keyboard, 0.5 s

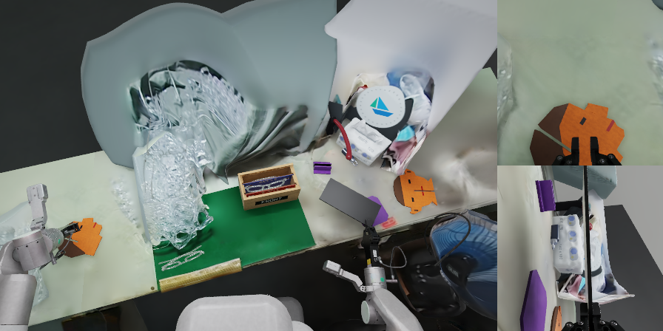R 362 1053 314, 2 0 100, 6 -100 0, 4. L -555 1047 303, -16 87 47, 94 -1 33, 12. Camera 1133, -1 90 44, 100 1 0

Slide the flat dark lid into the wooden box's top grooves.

R> d8 r8 w60 i1 q21 j2 x4 L> x1
